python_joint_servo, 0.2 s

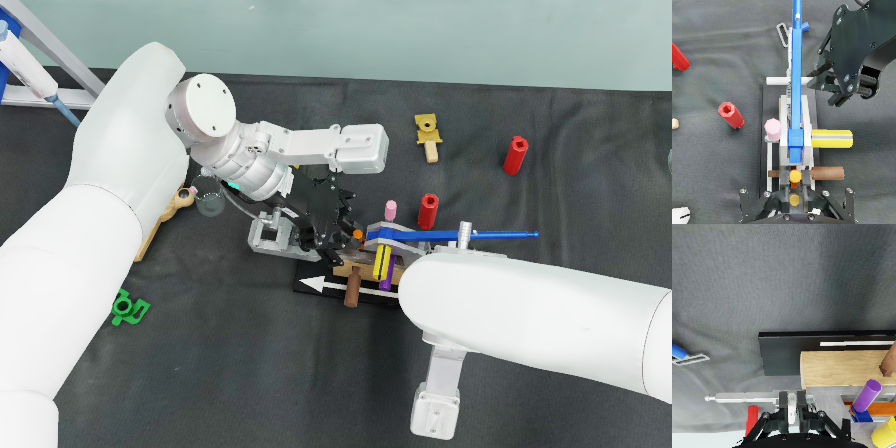R joints 98 13 -125 -85 -19 -3 54, 514 -53 85, 43 -4 -90, 8 100 -1, 8. L joints -83 14 126 -30 -73 -9 -70, 556 62 99, -6 -63 -77, -100 9 0, 11. Camera 141 45 955, 45 4 -89, 8 -100 0
right.servo_j([1.709, 0.219, -2.174, -1.476, -0.337, -0.054, 0.937])
right.gripper.move(0.008)
left.servo_j([-1.453, 0.240, 2.206, -0.516, -1.269, -0.156, -1.218])
left.gripper.move(0.011)

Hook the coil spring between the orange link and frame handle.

right.servo_j([1.706, 0.218, -2.172, -1.475, -0.337, -0.051, 0.934])
right.gripper.move(0.000)
left.gripper.move(0.000)
